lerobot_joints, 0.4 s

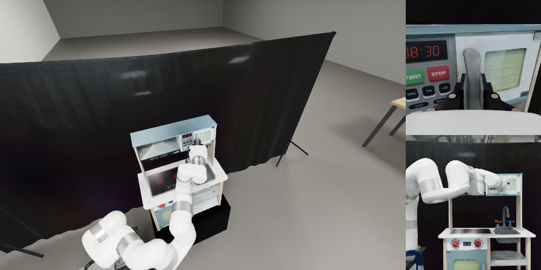R joints 117 -76 -79 51 27 3 -100, 530 282 323, 33 94 1, 94 -33 0, 16. Camera 233 -501 1063, 30 71 -64, 92 -40 0
{"j1.pos": 117.0, "j2.pos": -76.3, "j3.pos": -79.0, "j4.pos": 50.5, "j5.pos": 27.4, "j6.pos": 3.1, "j7.pos": -99.7, "grip.pos": 18}

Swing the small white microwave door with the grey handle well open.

{"j1.pos": 114.9, "j2.pos": -76.0, "j3.pos": -79.3, "j4.pos": 50.8, "j5.pos": 27.0, "j6.pos": 5.5, "j7.pos": -99.3, "grip.pos": 11}
